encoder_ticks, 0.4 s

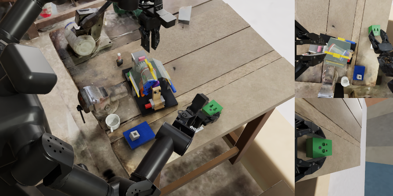R joints -41 -28 39 -80 -50 32 -18, 703 -170 41, 85 16 -50, 19 -98 0, 60. L joints -120 21 -117 -68 48 45 -77, 558 126 237, -8 -17 -98, -99 -12 10, 27. Camera 103 -640 1211, 27 47 -84, 87 -49 0
1583,1728,2488,1143,1474,2412,1840,60,684,2285,715,1275,2592,2560,1178,27

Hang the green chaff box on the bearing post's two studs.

1582,1727,2490,1142,1472,2417,1839,19,684,2285,715,1275,2592,2560,1178,32
